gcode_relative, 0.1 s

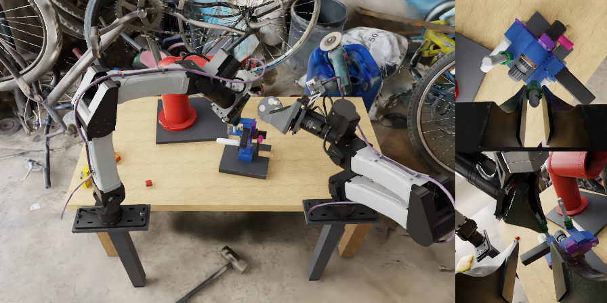R 185 -128 679, 56 82 12, 77 -47 -43, 41. L 232 -31 621, 32 -55 -77, -86 -51 0, 18. Camera -578 26 1402, 66 -3 -75, -4 -100 0

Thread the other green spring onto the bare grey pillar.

T1 G91 G1 X0.0 Y0.0 Z0.0 A0.0 B0.0 C0.0 S40.6
T2 G91 G1 X-0.1 Y0.4 Z-6.0 A0.0 B0.0 C0.0 S0.0
